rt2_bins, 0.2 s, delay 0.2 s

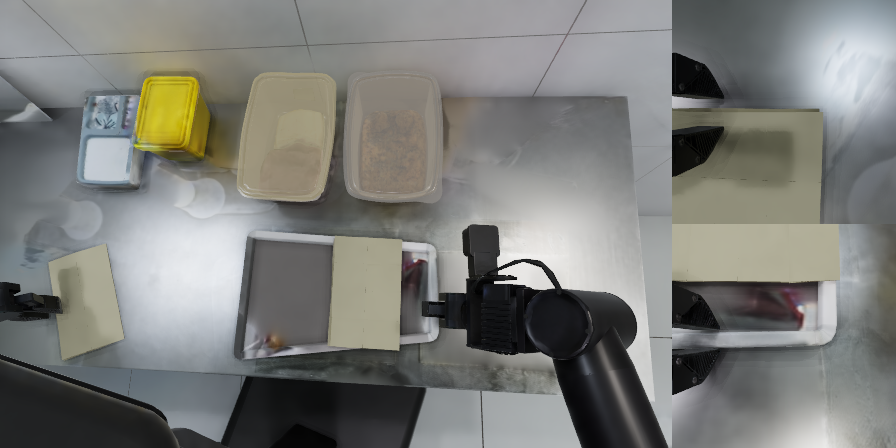R 283 -191 19, -2 27 -96, 31 -91 -26, 17. L 9 531 22, 0 0 -100, 63 -78 0, 25. Camera 203 -133 870, 19 20 -96, 36 -93 -12

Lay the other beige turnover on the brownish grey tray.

0 128 128 128 128 128 128 255 128 128 128 128 129 127 237
